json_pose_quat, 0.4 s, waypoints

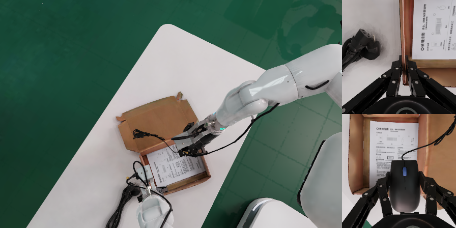R 477 -74 121, 21 31 -93, 83 -55 1, 57. L 500 126 35, 17 -12 -98, -60 -80 0, 7. Camera 416 120 1191, 16 -24 -96, -83 -55 0
{"right": {"position": [0.477, -0.074, 0.121], "rotation": [0.086, -0.865, -0.465, -0.169], "gripper": 0.057}, "left": {"position": [0.500, 0.126, 0.035], "rotation": [0.032, 0.944, -0.314, 0.099], "gripper": 0.007}}

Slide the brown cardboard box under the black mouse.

{"right": {"position": [0.474, -0.035, 0.075], "rotation": [0.090, -0.860, -0.475, -0.164], "gripper": 0.016}, "left": {"position": [0.514, 0.109, 0.036], "rotation": [0.039, 0.928, -0.356, 0.103], "gripper": 0.000}}
